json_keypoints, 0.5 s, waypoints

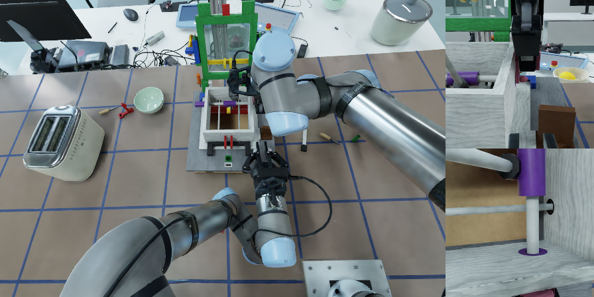R 618 -120 220, 35 -2 -94, 94 -4 35, 18. L 452 -120 203, 98 1 -21, 1 -100 3, 20. Camera 182 -28 795, 41 4 -91, -2 -100 -6
{"right": {"points": [575.7, -117.9, 332.8, 599.7, -119.8, 213.7, 635.5, -121.2, 227.1]}, "left": {"points": [334.8, -120.7, 228.9, 452.3, -139.4, 203.6, 451.7, -99.9, 202.6]}}

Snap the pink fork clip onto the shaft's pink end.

{"right": {"points": [578.5, -119.1, 326.3, 610.9, -121.4, 210.3, 629.6, -122.1, 217.3]}, "left": {"points": [334.8, -120.6, 228.7, 452.3, -139.0, 203.6, 451.7, -100.2, 202.6]}}
